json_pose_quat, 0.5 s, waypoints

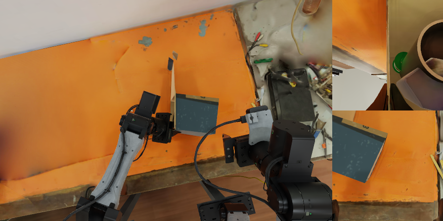R 277 -275 312, 47 0 -88, -2 -100 -1, 98. L 332 -117 95, -27 -63 -73, 93 -37 -2, 3. Camera 307 -84 890, 13 -1 -99, -23 -97 -2
{"right": {"position": [0.277, -0.275, 0.312], "rotation": [0.003, -0.970, 0.009, -0.244], "gripper": 0.098}, "left": {"position": [0.332, -0.117, 0.095], "rotation": [0.199, 0.768, 0.524, -0.309], "gripper": 0.003}}

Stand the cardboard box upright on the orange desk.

{"left": {"position": [0.344, -0.110, 0.116], "rotation": [0.290, 0.717, 0.496, -0.395], "gripper": 0.000}}
